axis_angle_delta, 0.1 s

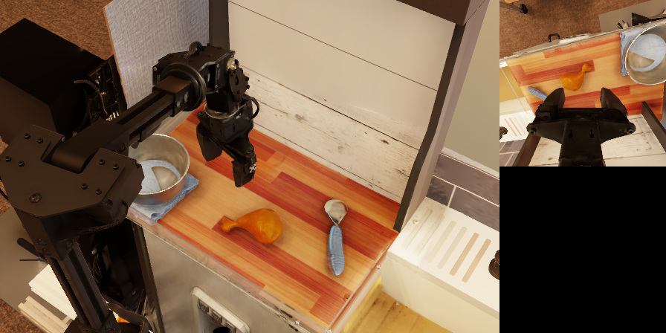R 265 48 143, 3 -5 -100, 24 97 -4, 52. Camera -174 -297 775, 54 38 -75, 58 -82 0

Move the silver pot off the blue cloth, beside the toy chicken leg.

position: 0.0 0.9 -0.9; rotation: 0.54 -0.02 0.84 2.8; gripper: 3.6
